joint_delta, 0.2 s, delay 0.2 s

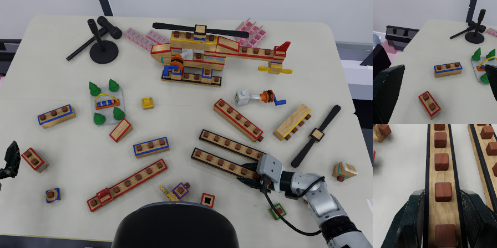R joints -4 -63 21 1 36 -3 51, 230 -153 26, 30 80 -51, 93 -37 -4, 31. L joints 15 46 78 -36 -68 71 -4, 217 376 227, 94 23 -26, 24 -97 0, 82. Camera 63 -5 700, 42 1 -91, 1 -100 0

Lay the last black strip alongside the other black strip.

R499499496506503497501469
